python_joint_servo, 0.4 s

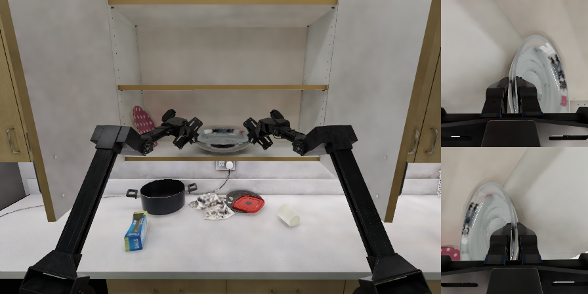R joints 15 38 -42 168 -32 -112, 700 -131 405, 87 11 -47, -30 -63 -71, 8. L joints -14 37 -43 -169 -33 115, 699 136 406, 87 -12 -47, 30 -63 71, 12. Camera -289 1 627, 97 1 -25, 1 -100 0
right.servo_j([0.264, 0.663, -0.730, 2.926, -0.565, -1.962])
right.gripper.move(0.008)
left.servo_j([-0.247, 0.650, -0.751, -2.958, -0.573, 2.003])
left.gripper.move(0.012)

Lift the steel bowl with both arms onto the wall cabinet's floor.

right.servo_j([0.262, 0.680, -0.761, 2.933, -0.583, -1.982])
right.gripper.move(0.034)
left.servo_j([-0.241, 0.668, -0.782, -2.964, -0.591, 2.018])
left.gripper.move(0.034)
